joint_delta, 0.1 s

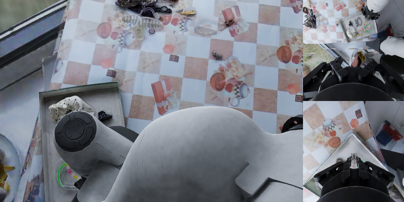R joints 31 14 26 -148 -15 159 143, 221 68 49, -2 -1 -100, -88 47 2, 17. L joints -1 -41 -1 -152 0 113 45, 335 300 328, 3 1 -100, -100 4 -2, 85. Camera 86 -73 952, 34 5 -94, 14 -99 0

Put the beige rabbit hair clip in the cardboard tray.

R503498495494473512523483
